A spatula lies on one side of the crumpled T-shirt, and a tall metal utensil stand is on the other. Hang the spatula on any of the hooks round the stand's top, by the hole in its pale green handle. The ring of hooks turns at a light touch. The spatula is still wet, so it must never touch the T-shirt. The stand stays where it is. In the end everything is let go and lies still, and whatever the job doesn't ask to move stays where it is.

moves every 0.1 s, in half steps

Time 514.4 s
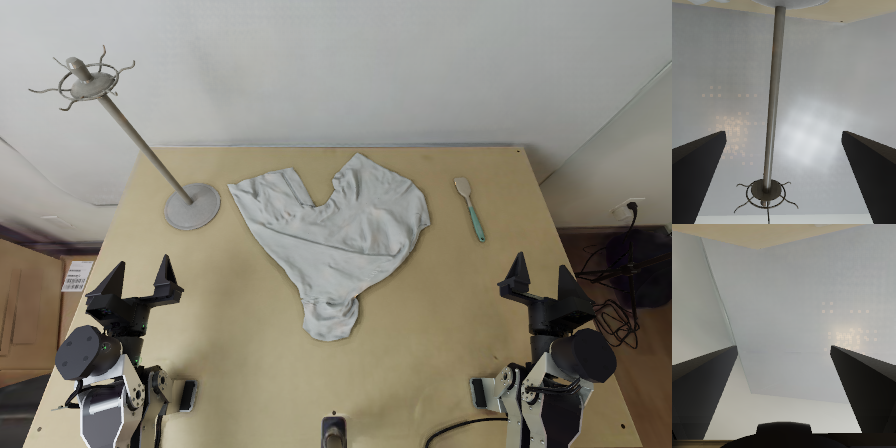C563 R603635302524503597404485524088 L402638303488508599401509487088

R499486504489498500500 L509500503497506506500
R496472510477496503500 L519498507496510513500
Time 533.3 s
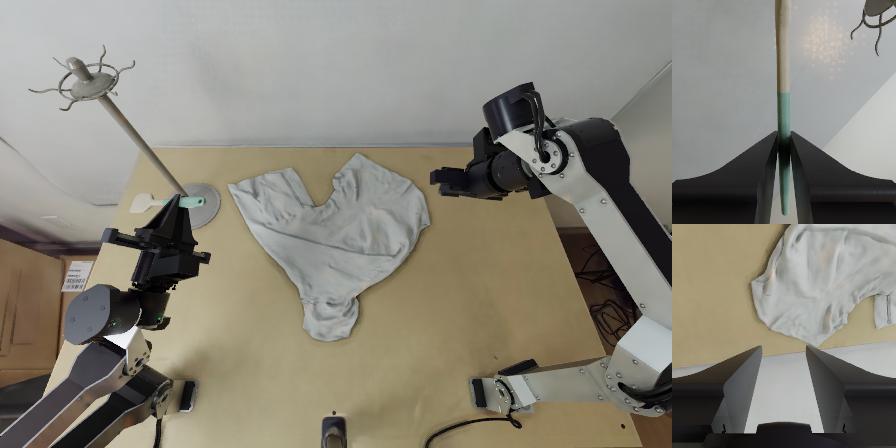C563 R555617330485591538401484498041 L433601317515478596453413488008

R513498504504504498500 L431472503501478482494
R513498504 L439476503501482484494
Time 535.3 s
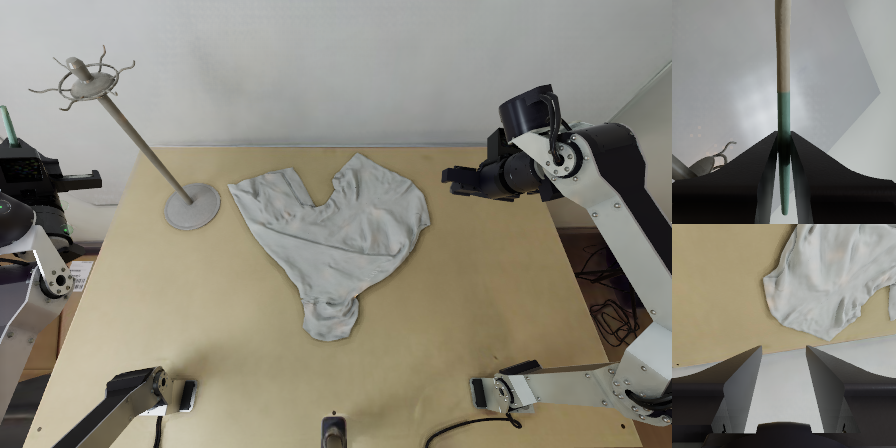C563 R561617331487591540401485504041 L377582330444495583431448450008

R506498503501502499500 L468494528496490490494
R503498503 L479498516497492494494
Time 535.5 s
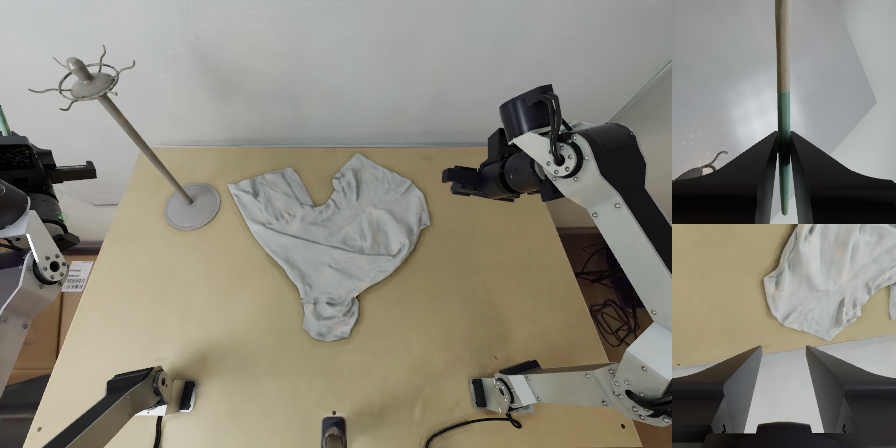C563 R561617331487591540401485504041 L374582332442497581431449449008

R503498503 L492500517497496497494
R504500501 L496504518
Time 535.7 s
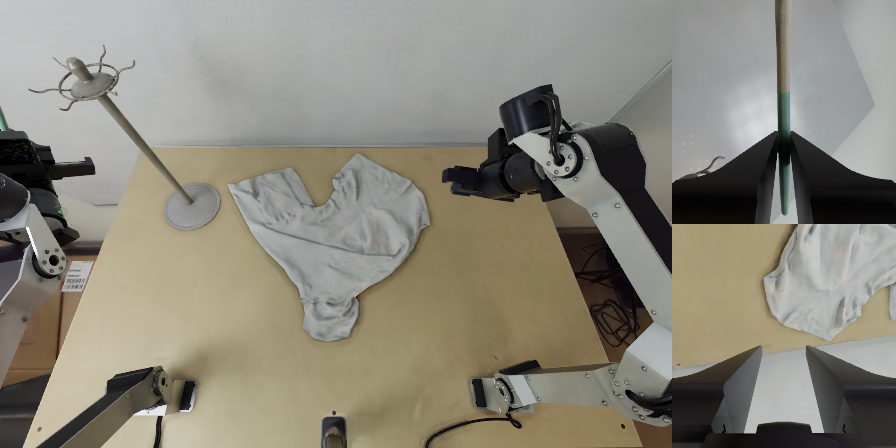C563 R561617331487591540401485504041 L373582333441498581431449448008

R504500501 L498504520499496499494
R504500501 L498506517
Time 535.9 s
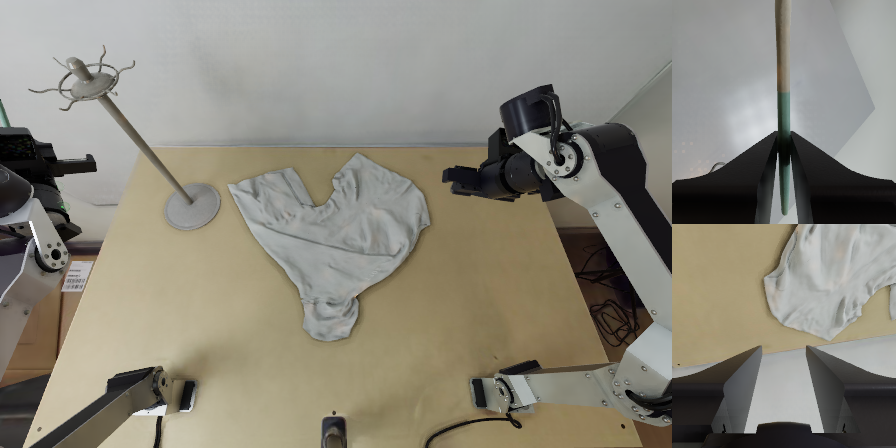C563 R561617331488591541401485504041 L373583335440499580432449448008

R503498503 L502506518500498497494
L500502517
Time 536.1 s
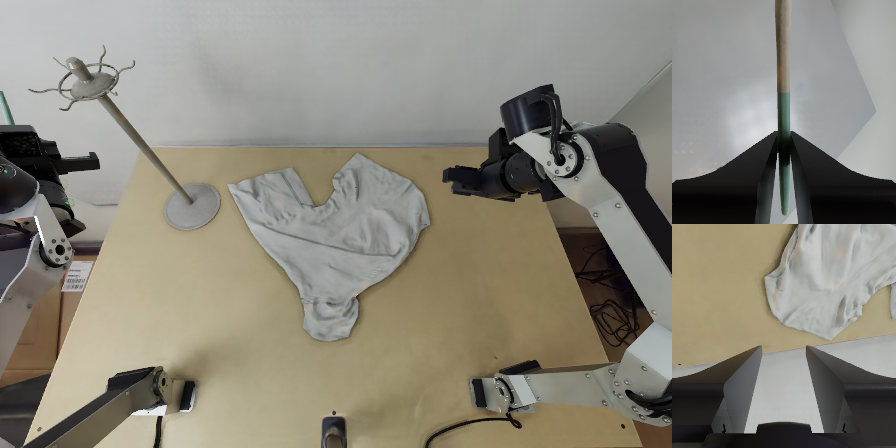C563 R561617331488591541401485504041 L373583337439500579432450447008

R503500500 L500502517
L500502511
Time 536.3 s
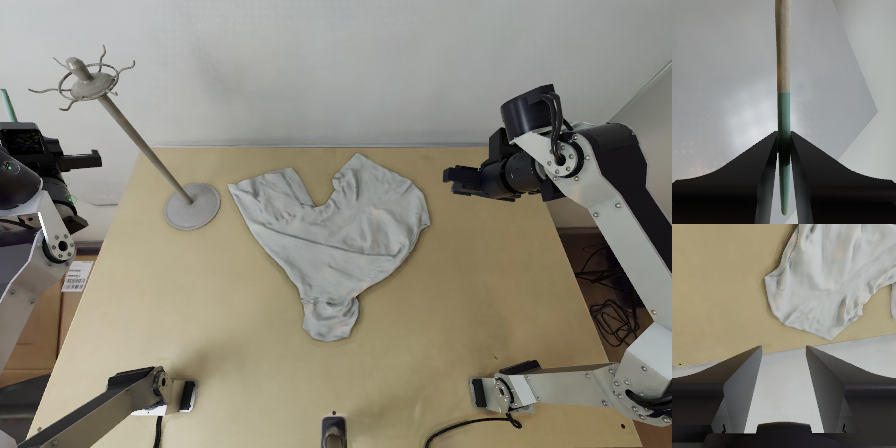C563 R562617331488590541401485504041 L373584338439500579432450447008

L500500506
L500496503
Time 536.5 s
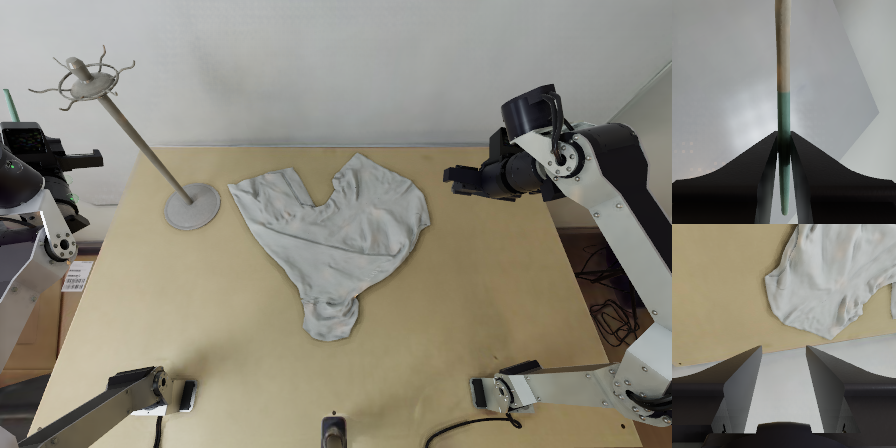C563 R562617331488590541401485504041 L373584338439500579432450447008

L500494500
L500496500
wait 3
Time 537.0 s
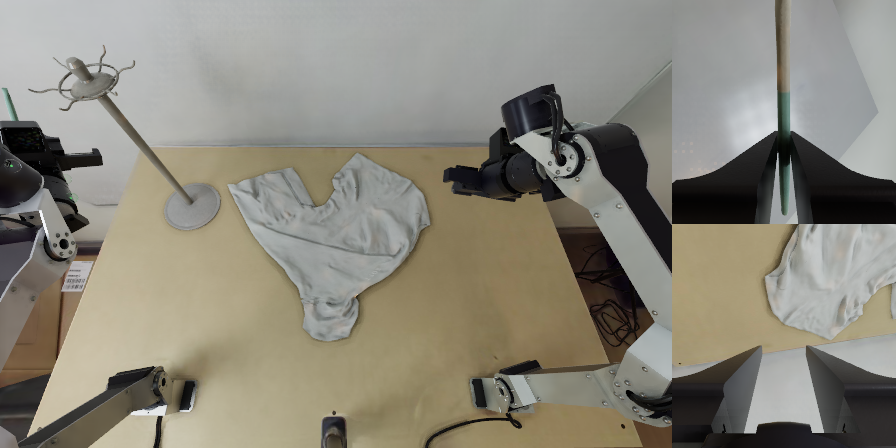C563 R562617331488590541401485504041 L373584339439500579432450447008

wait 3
L503504508
L507508515
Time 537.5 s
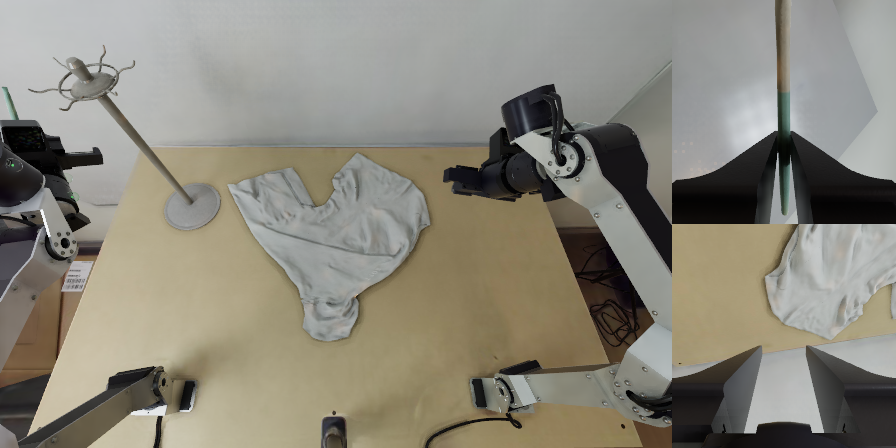C563 R562617331488590541401485504041 L373584339439499579432450447008

L509512520
L508514521
